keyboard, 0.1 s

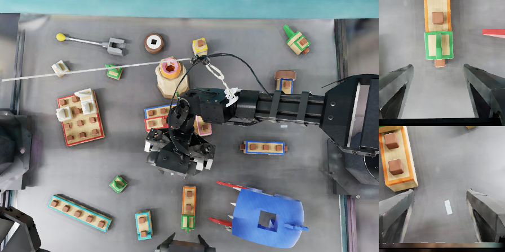R -33 670 -28, -18 71 -68, -96 1 27, 50. L -6 639 -179, 5 88 48, 100 -1 -8, 49. Camera 721, 0 99 12, 100 0 0

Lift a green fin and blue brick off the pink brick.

R> x1
